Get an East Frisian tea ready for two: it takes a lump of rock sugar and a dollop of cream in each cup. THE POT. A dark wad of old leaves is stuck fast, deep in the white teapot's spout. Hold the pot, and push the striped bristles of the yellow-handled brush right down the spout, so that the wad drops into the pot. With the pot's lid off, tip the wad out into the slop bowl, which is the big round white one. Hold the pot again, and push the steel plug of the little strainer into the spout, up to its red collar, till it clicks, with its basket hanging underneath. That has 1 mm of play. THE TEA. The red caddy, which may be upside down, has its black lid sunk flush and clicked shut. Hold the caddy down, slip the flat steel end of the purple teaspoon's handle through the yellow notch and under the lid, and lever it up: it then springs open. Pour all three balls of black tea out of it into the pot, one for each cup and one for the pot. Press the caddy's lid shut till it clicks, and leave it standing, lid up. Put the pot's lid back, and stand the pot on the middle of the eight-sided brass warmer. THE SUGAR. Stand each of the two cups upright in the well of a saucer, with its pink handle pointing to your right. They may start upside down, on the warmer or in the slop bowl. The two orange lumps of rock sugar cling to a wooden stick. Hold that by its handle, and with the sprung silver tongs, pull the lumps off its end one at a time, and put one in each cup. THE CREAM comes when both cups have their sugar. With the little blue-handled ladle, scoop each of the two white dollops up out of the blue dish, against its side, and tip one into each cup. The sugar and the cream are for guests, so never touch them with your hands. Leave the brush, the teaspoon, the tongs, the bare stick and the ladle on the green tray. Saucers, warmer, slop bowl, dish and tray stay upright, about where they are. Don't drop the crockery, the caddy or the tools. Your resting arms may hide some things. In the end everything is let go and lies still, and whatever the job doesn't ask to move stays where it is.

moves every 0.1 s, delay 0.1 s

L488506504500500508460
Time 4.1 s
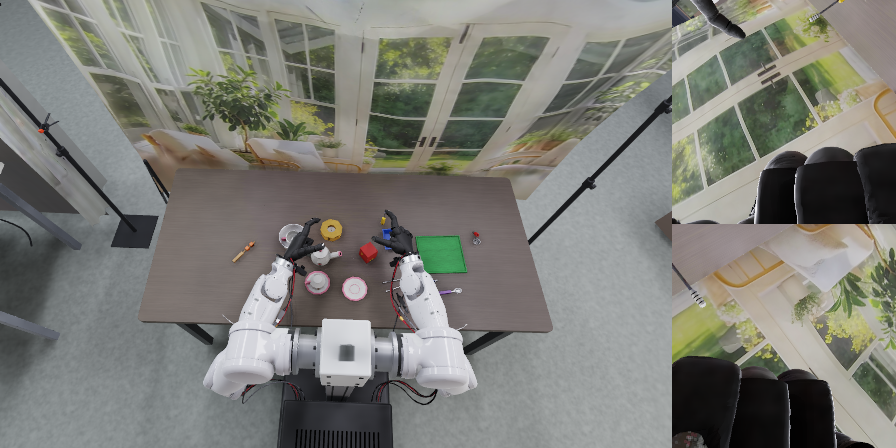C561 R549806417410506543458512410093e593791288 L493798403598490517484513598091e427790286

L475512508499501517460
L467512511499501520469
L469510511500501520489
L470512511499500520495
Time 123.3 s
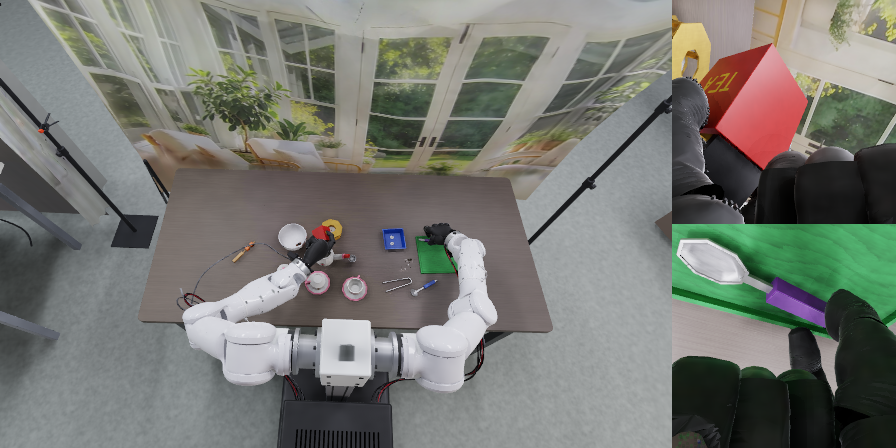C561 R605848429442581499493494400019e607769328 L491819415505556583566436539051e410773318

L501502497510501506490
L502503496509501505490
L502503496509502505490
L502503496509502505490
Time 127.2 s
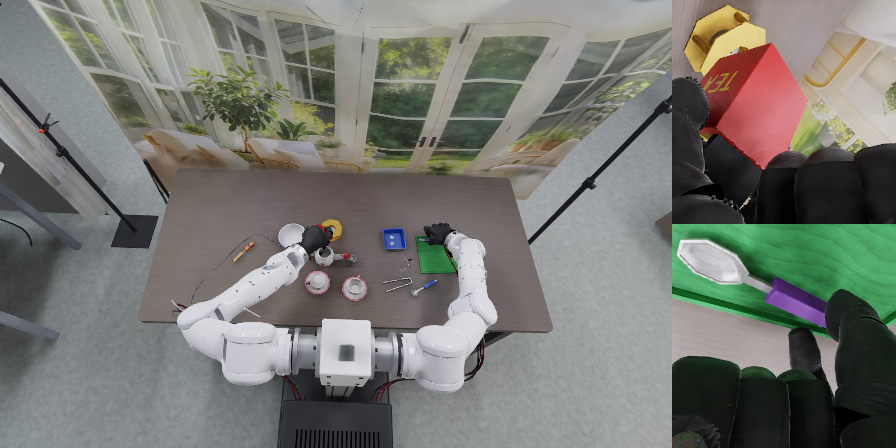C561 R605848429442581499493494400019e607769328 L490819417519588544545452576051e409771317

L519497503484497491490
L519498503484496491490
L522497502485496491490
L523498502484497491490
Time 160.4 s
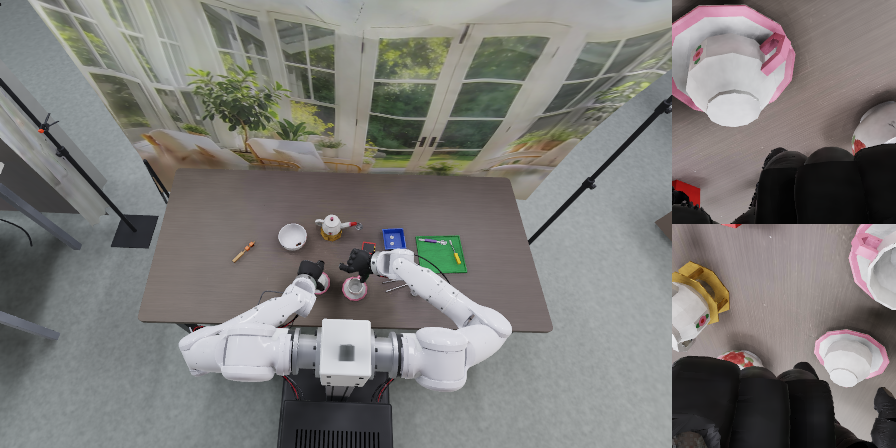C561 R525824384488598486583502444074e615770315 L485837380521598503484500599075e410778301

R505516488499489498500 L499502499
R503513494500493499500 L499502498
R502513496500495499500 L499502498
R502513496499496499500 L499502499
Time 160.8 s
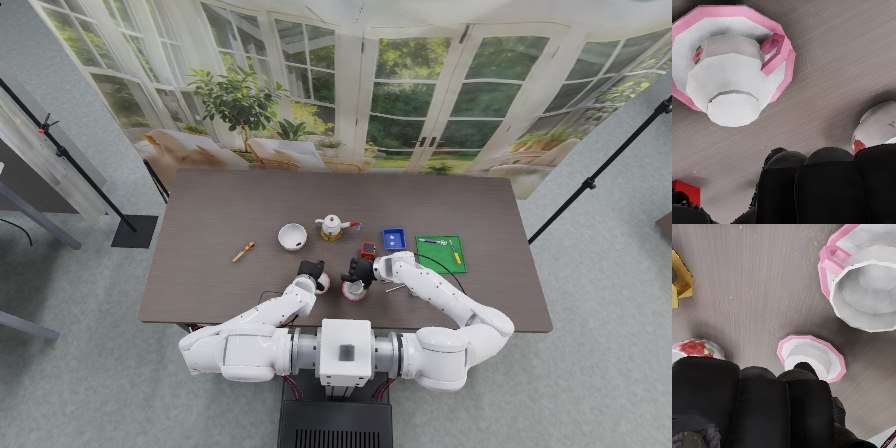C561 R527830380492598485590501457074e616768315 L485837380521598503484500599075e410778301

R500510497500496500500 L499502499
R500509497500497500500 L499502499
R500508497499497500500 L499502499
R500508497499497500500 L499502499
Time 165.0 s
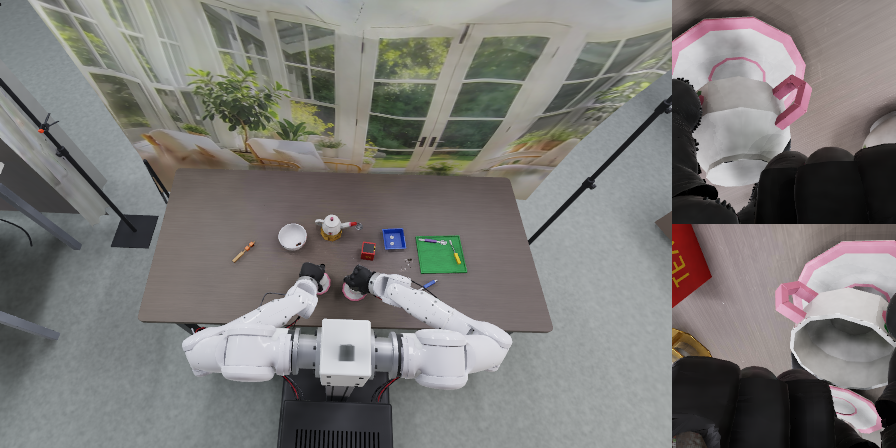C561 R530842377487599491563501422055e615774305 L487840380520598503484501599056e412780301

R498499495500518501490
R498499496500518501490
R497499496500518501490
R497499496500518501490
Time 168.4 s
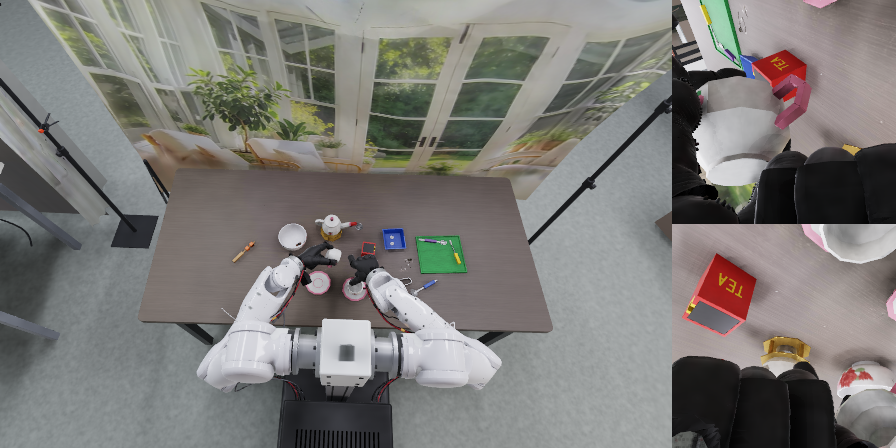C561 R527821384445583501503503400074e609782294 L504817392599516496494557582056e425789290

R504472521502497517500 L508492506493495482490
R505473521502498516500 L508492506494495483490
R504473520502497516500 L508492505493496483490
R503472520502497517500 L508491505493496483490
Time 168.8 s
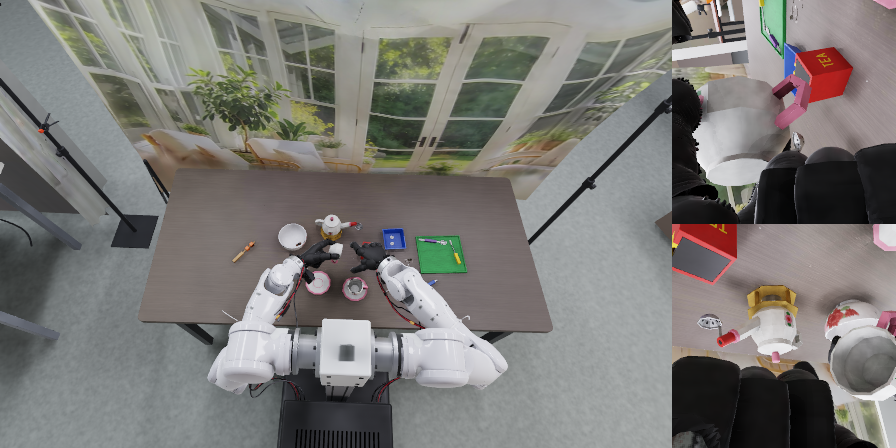C561 R527811390427569499507506400074e611780294 L507813394600493501504564577056e431791289

R503472522502497517500 L508491506494495483490
R502472522502497518500 L509491506494495482490
R502474520502497517500 L509493505493496484490
R502479517501498513500 L507494504494497487490
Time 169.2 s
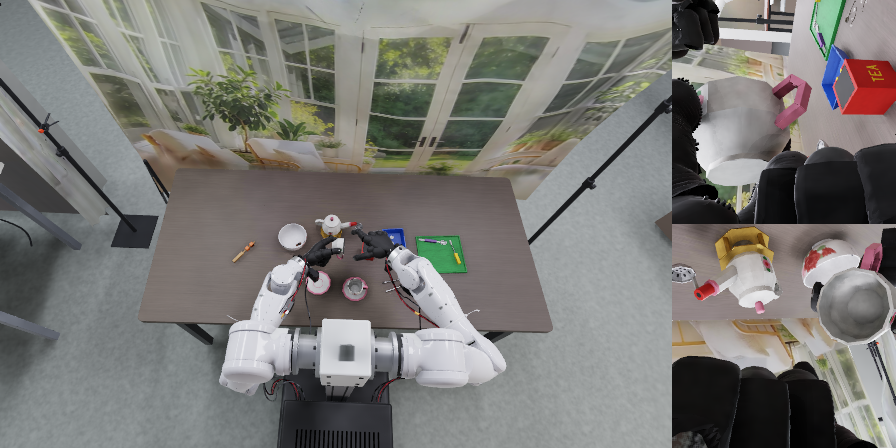C561 R527798398411545495511511401074e610781296 L511807397594466509517568571056e439794288

R502483514501498510500 L505495503496497489490
R496491511501498508500 L505496503496497489490
R492500509501499506500 L506496503495497489490
R490503505500499505500 L506496503496497490490
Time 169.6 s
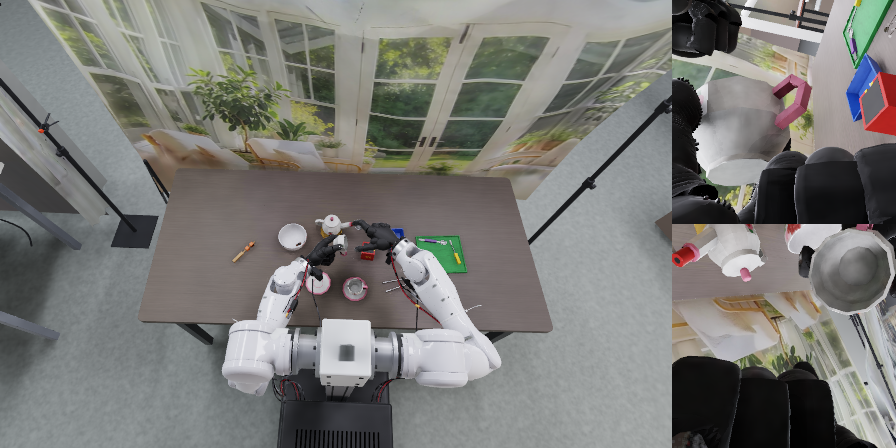C561 R526794403406534493512513402074e608782299 L513804399587453515526569568056e445795288

R492503503500499504500 L504498502497498493490
R496501502 L503498501497498493490
L504497502497498492490
L505497502497498492490
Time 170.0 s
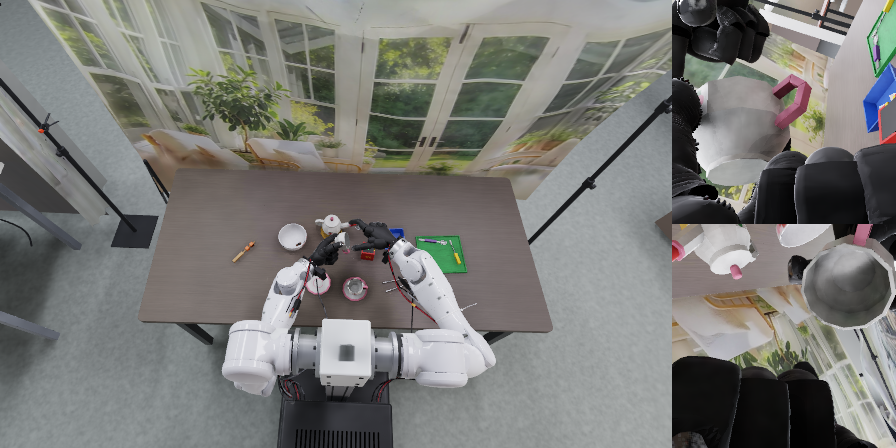C561 R524795404405531492513513402074e606783300 L514803400581445519530568566056e449795287

L505497502497498492490
L503498501497499494490
L502501500498500497490
hold
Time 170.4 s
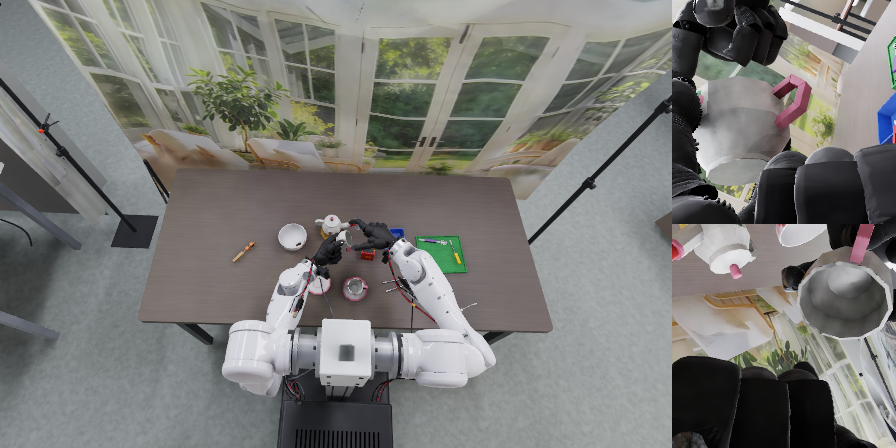C561 R524795404405531492513514402074e606783300 L516801400576439522535568565056e452796287

hold
hold
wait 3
R494506500501501499500
R490511500
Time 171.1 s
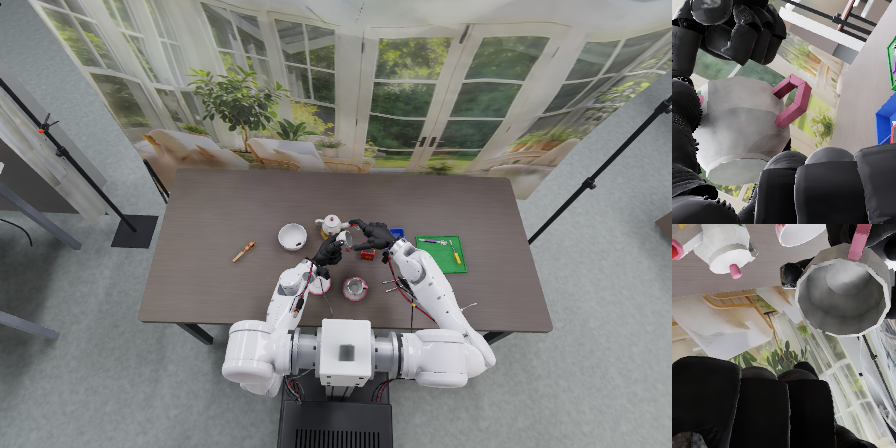C561 R523796404405531493512515402074e605784300 L516802400575438523536568564056e452796287

R489513499
R493510499
R494507500
R495507500
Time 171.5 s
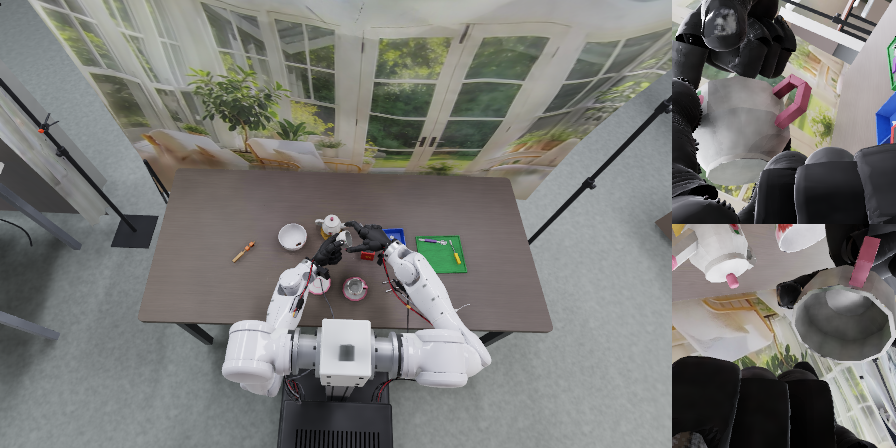C561 R520799404405531493512515402074e603785301 L516802400575438523536568564056e452796287

R495507500
R495506500
R495506501
R496504501
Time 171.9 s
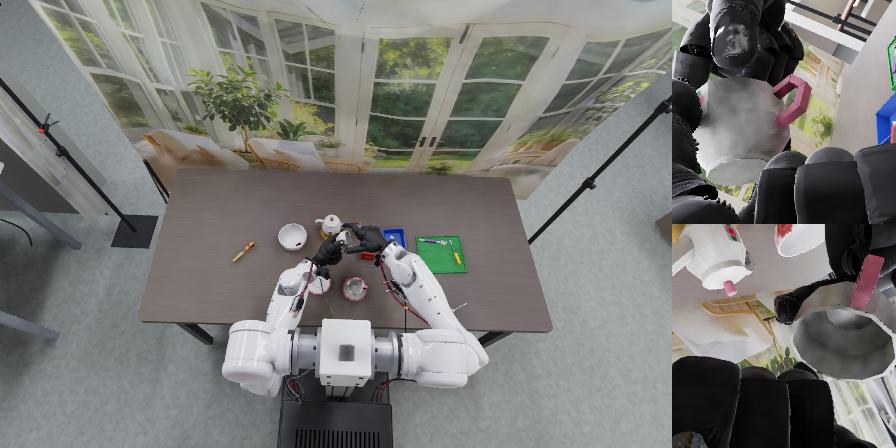C561 R517802404405531493512514402074e601786301 L516802400575438523536568564056e452796287

R498501500500500499460
R499499500501501499460
R500499500501501499460
R501500500500500500460
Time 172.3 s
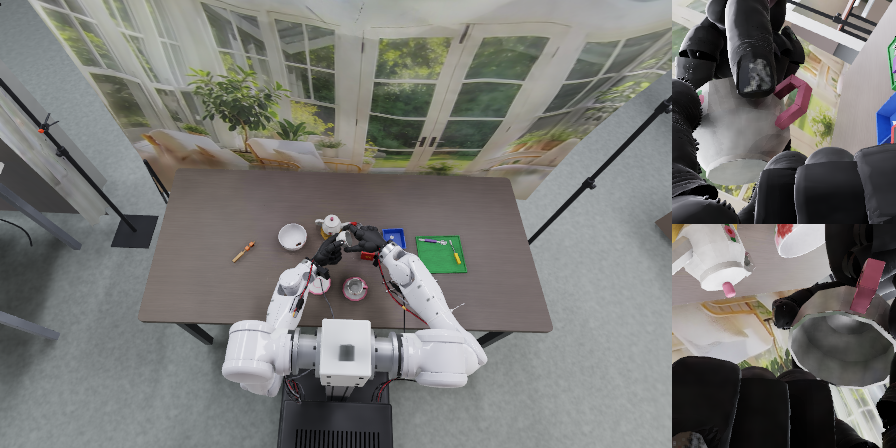C561 R517802404406532493512515402056e601786301 L516802400575438523536568564056e452796287

R501500500500500500460
hold
L500500500500500500525
L500500500500500500525
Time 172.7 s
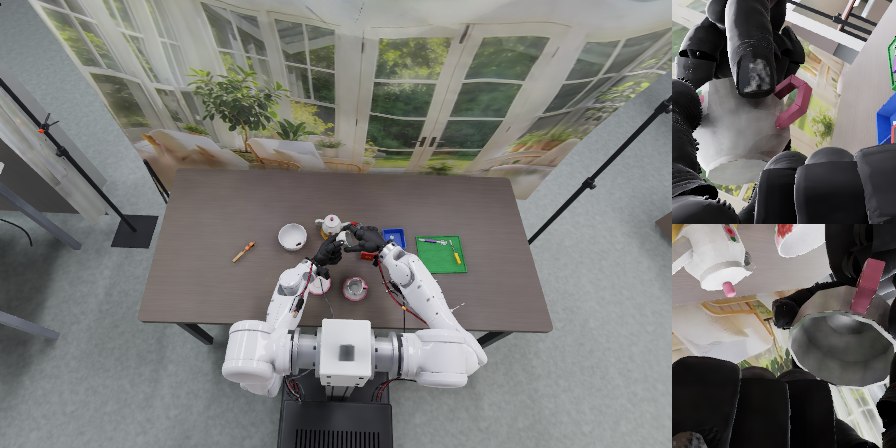C561 R517802404405532493512515402056e601786301 L516802400575438523536568564056e452796287

L490503501500500500522
L480507503
R495507496503496494490 L473511506
R490514492505491488490 L474510506
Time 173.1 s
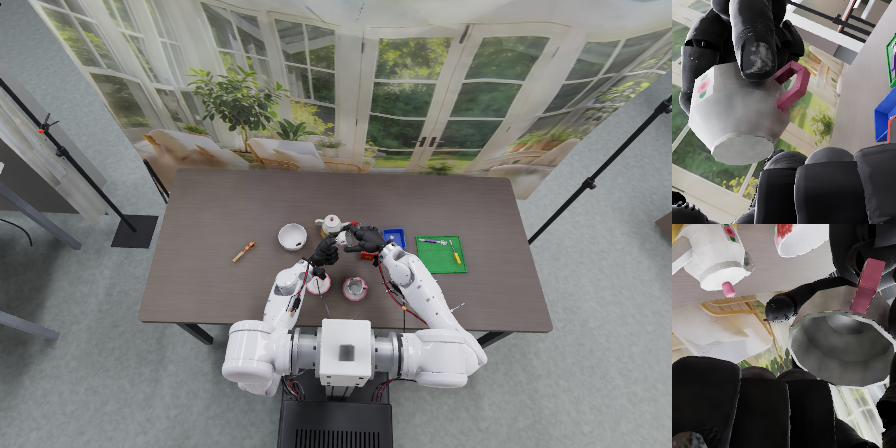C561 R516803404406534493513516402056e601786301 L511803401575438522537568564077e450795287

R487517490505490487490 L469510505501498508460
R488516491506490487490 L464511504501497515460
R491511493504493491490 L472508502501497513475
R491510494504493491490 L474507501501498513494
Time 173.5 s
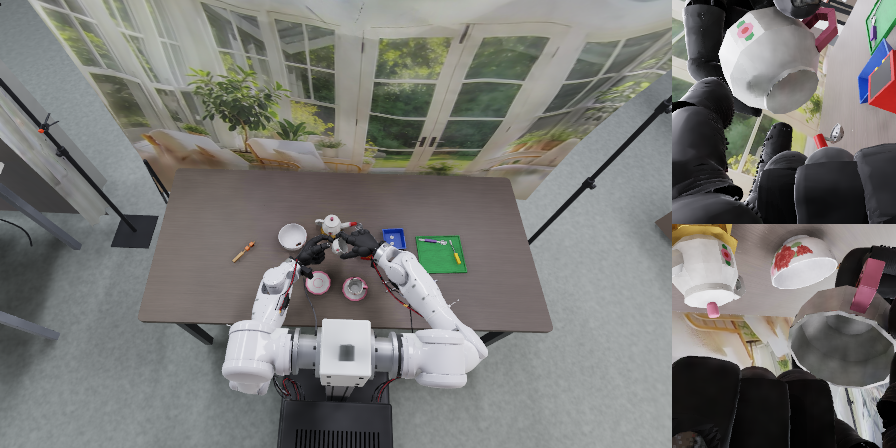C561 R512808400415550485528520406056e602785305 L500807402582448524527571566034e443795287

R490514492505492489490 L469510500501498516500
R491511493503494492490 L472507502501498512500
R491511493503493492490 L474508501501498512500
R489513492505491489490 L469511501501497516500
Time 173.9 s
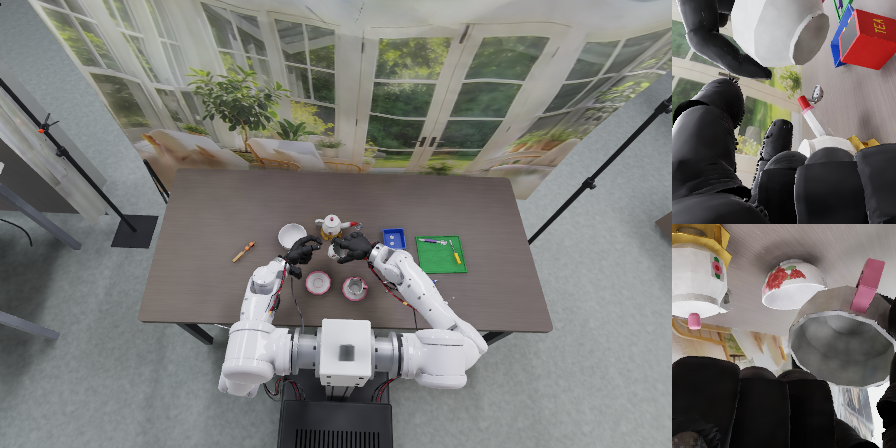C561 R509813397424562480540520410056e601784308 L490810402590463525512573567029e436793286

R490510494504493492490 L473507501501497512500
R489510493504493492490 L474507501501498512500
R489513492505492489490 L469510501501498516500
R490509493503493492490 L472507502501498513500
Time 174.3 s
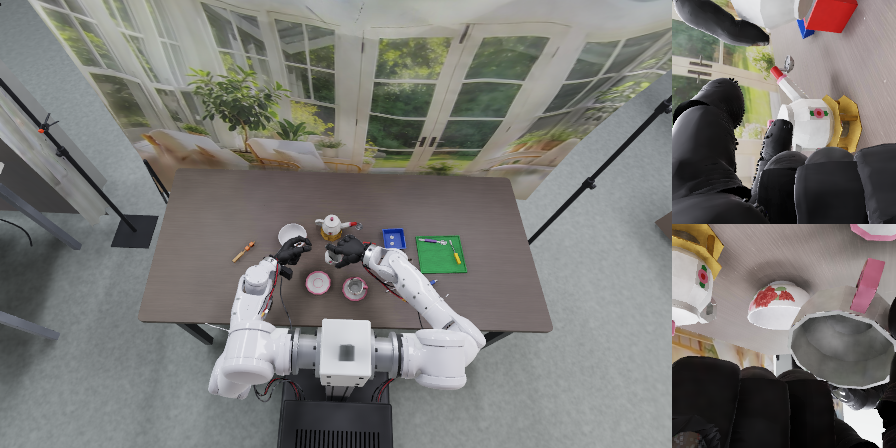C561 R505818395436573478552520417056e601783311 L479814403594481527495573568029e430790284

R489509493503493492490 L474507501501498512500
R489514492505492488490 L469510500501497516500
R489510492504493492490 L473507501501498513500
R489510493504493492490 L475507501501498512500
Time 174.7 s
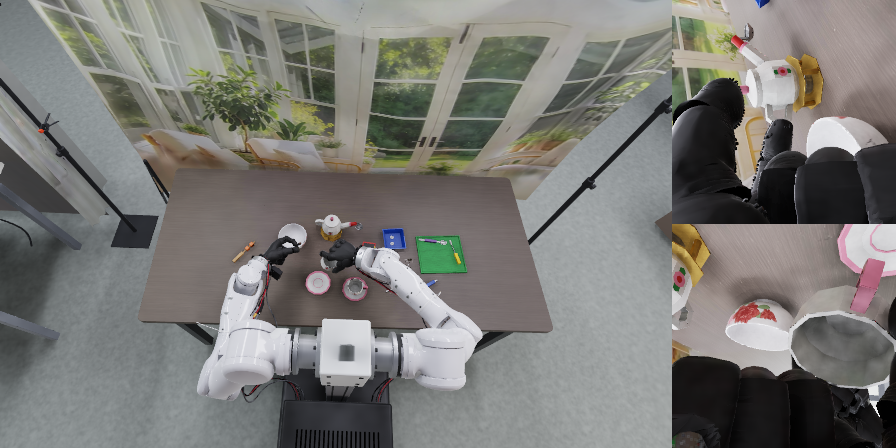C561 R502823392449583476562516424056e599783315 L468818403596499530479569569029e423787283

R489514492505492489490 L469510501502498516500
R489510492503493492490 L474507501501498512500
R489509493504493492490 L474507501501498512500
R489513493505492489490 L469510501501498516500
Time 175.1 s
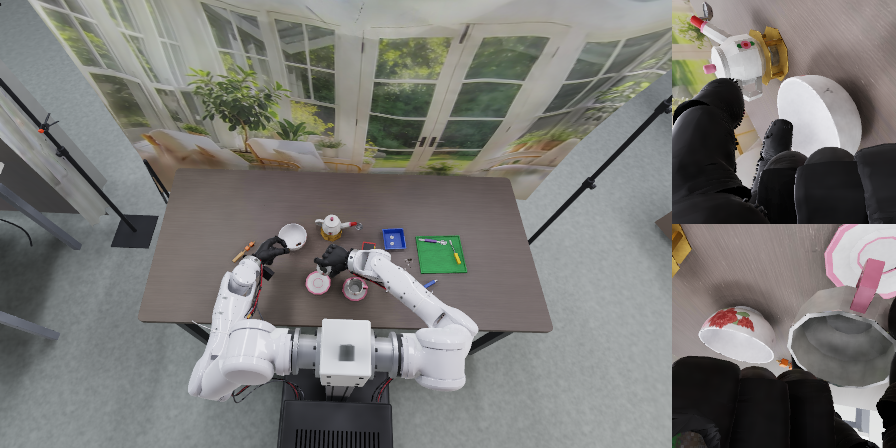C561 R498827389462590477571512431056e596783318 L458821404593516532465563569029e418785282

R489510492503493492490 L474507500501498512500
R490510493504493491490 L474506501501498512500
R490514492506492488490 L468510501501498516500
R489510492504493492490 L474507501501498512500
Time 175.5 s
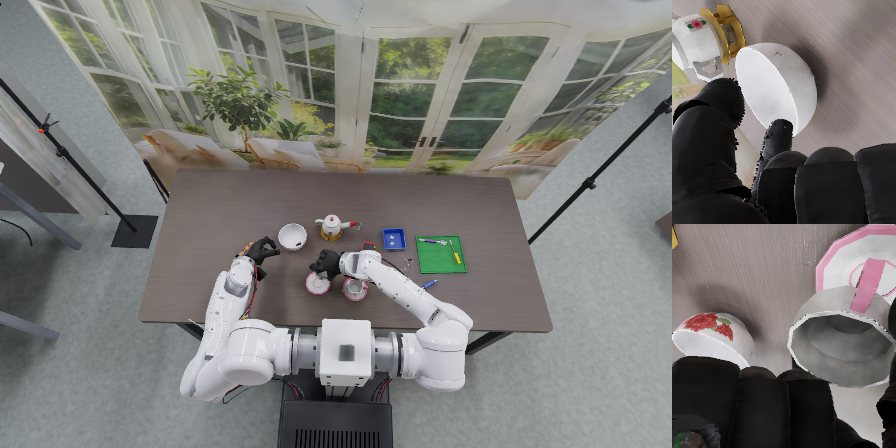C561 R494833386480596481580505440056e592783322 L445825404586536535450552569029e414781282

R490513493503494493490 L475509500501498512500
R492519495504494491490 L468511500501497516500
R492515493502495494490 L475509500500498512500e488490500
R496507497500497498490 L476509499501498512500e489491501
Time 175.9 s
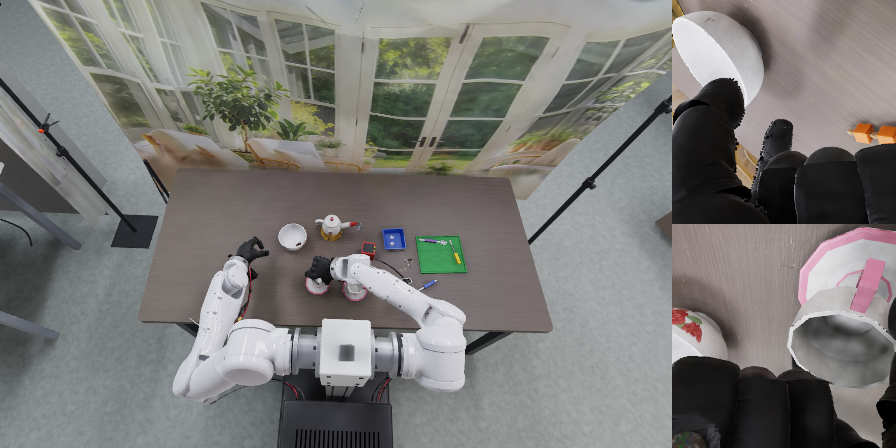C561 R491839383491598484585499447056e589783324 L435828405578550538440541568029e410778281

L469511500501498516500
L475510499500498512500
L475509500500498512500
L470511500501498516500
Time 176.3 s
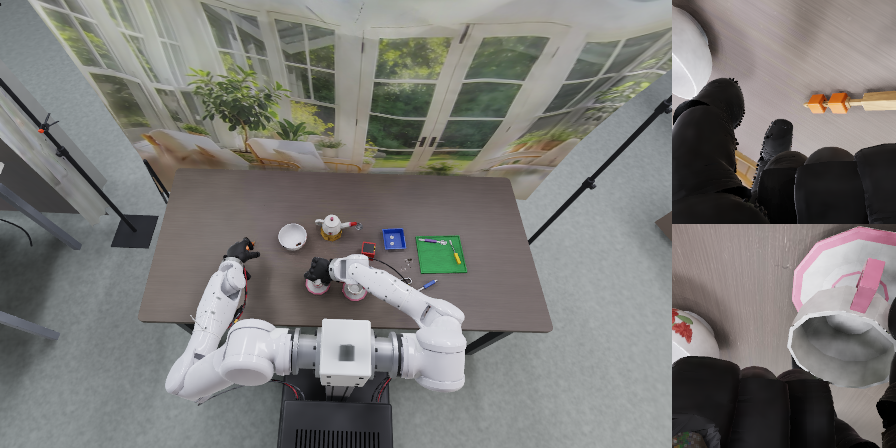C561 R491839383491598484585499447056e588783325 L425831405567562541432529567029e407776282

L475509500501499512500
L478508500500499511500
L476507501501498513500
L477507501501498512500
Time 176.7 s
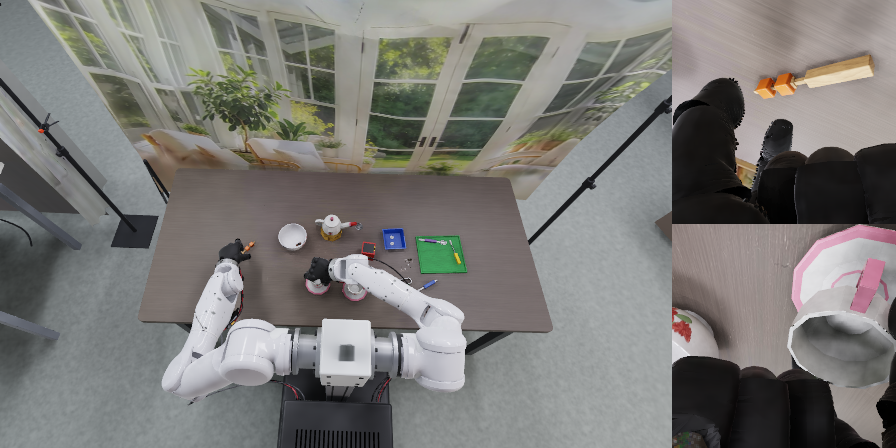C561 R491839383491598484585499448056e588783325 L414835405551574543426513566029e406774283

L485505501500499507500
L488506501500499505500
L489506501501499505500
L491508500501499505500
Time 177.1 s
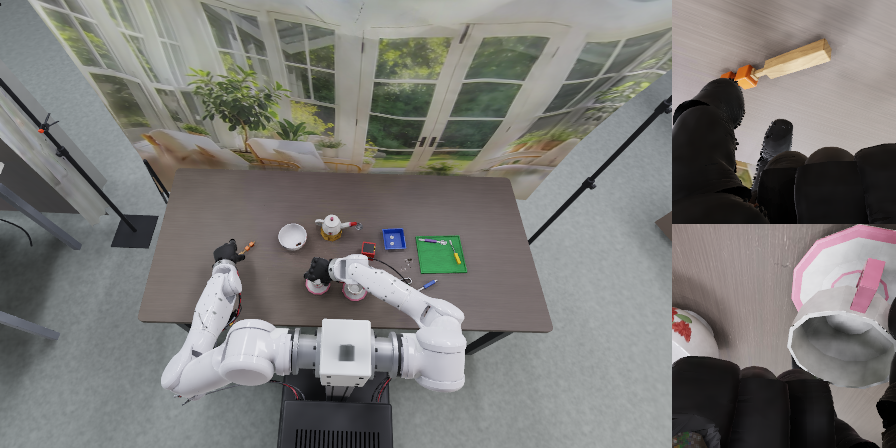C561 R491839383491598484585499448056e588783325 L409838405544578544424506565029e405774284

L493506501500500504500
L494505501500500503500
L493504501500499503500
L493505501500499503500
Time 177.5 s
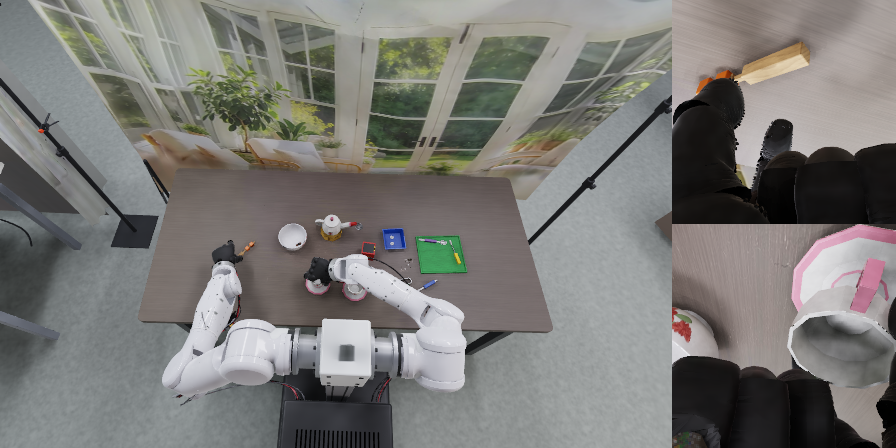C561 R491839383491598484585499448056e588783325 L406840405540580545424503564029e406775284

L494505501501500503500
L496503500
hold
hold
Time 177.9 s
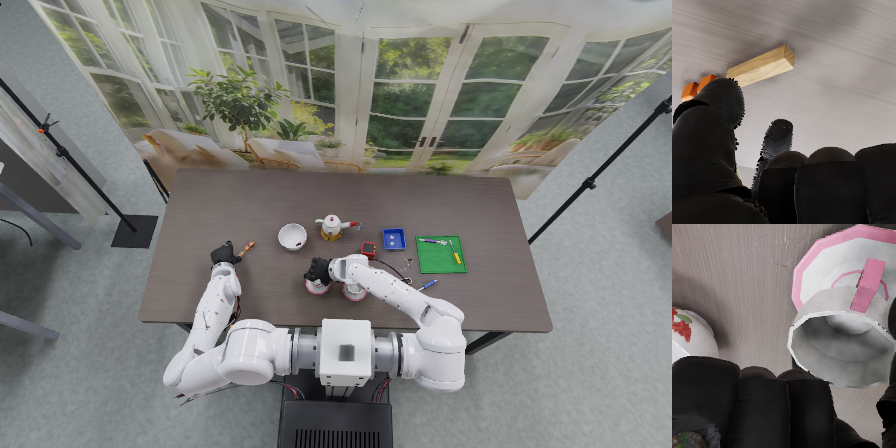C561 R491839383491598484585499448056e588783325 L405841405538581545423500564029e406775285

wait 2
R500505499
R500511498
R500512498
R500510498
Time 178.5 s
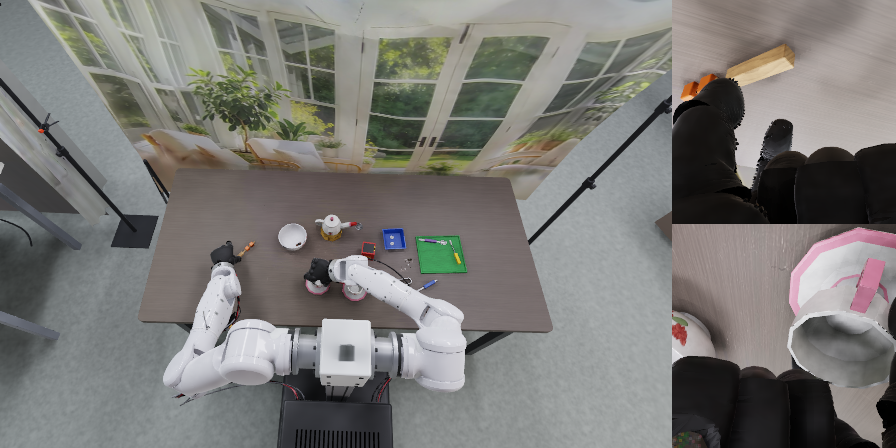C561 R490841383492598484585499448056e587783325 L404841405538581545423500564029e406775285

R500506499 L500507501
R500504499 L500512501
R500503500 L501513501499499500500
R500502500 L500510501
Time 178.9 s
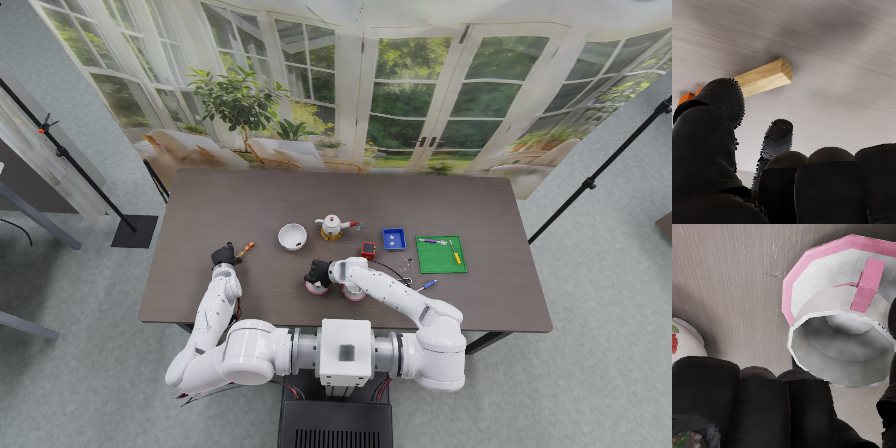C561 R490844383492598484585499448056e587783324 L404845405538581545423500564029e407776285

L500505502
L500504501
L500505502
R500501499 L501507501
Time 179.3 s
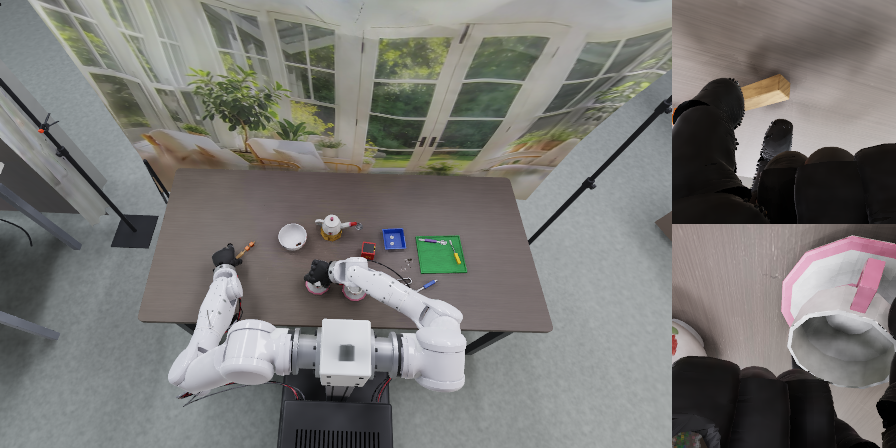C561 R491844383492598484585499448056e587783324 L404847405537581545423500564029e408777286

L501507501
L500505501
R500501500500500500523 L500502501501499499472
R500501500500501500523 L500500502501500500472
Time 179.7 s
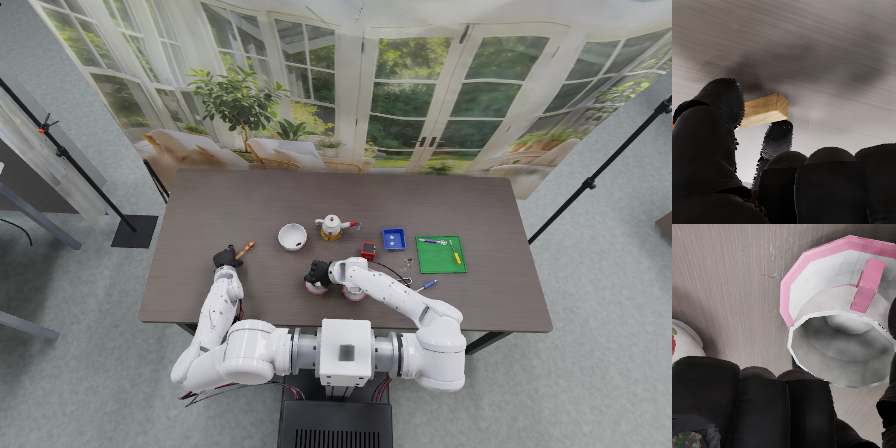C561 R490844383492598484585499448056e587784324 L405850405537581545423500564019e409778287

R500500500500501500518 L498500501500499500494
L498501500499499500494
L499501500499500500494
hold
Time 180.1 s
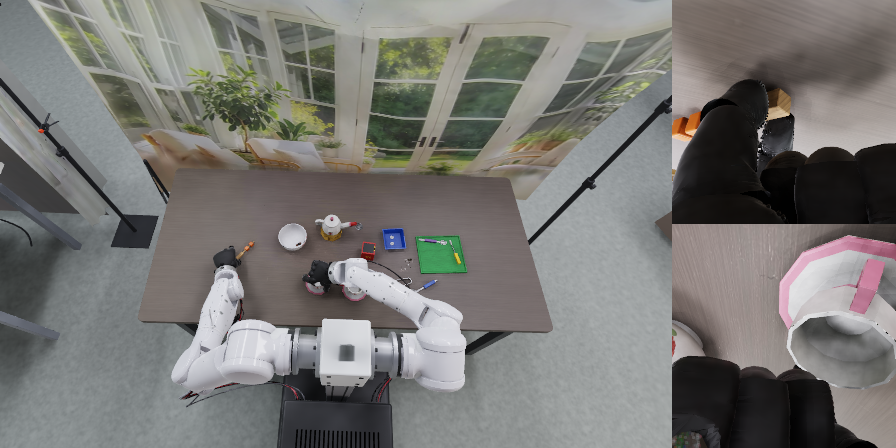C561 R490844383491598484585499447074e587784324 L405850406537581546423500564009e409778287

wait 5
R500491500 L500494499
R500483500 L500488499
R505472501500502501500 L500483501
R511467502499505502500 L499482502
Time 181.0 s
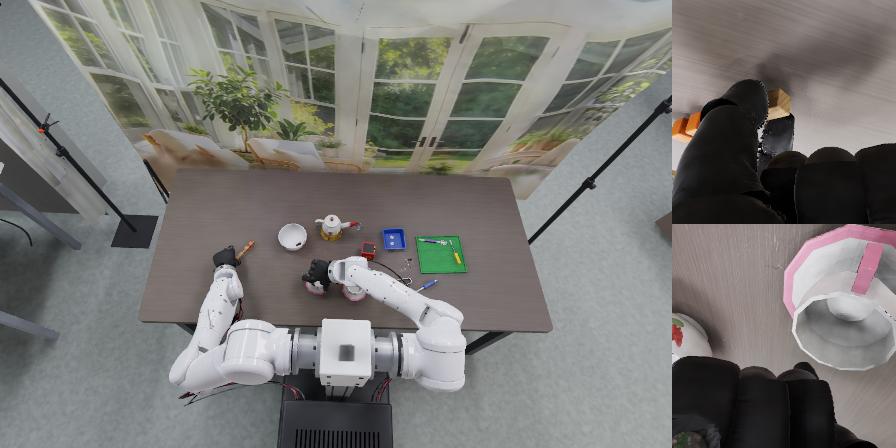C561 R490840382491598483584499446074e588783324 L405848405537582544423501564009e408777286

R509476501499504502500 L500487502
R517485500499505502471 L507480500502503499494
R527489499498508503471 L515471499502507498494
R531490501498508503490 L515468500502509499494
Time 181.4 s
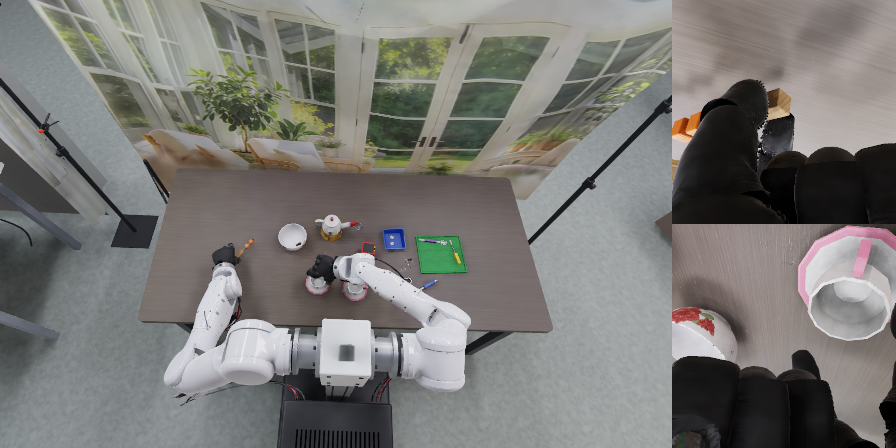C561 R496830382486597482580500440052e593782321 L407841405540581544425501566009e406775285

R533495499498508503500 L522478499502509499494
R537499499498508503500 L529487498502509498494
R539502498497508503500 L534491497501509498494
R539502499498509503500 L535493496501509498494
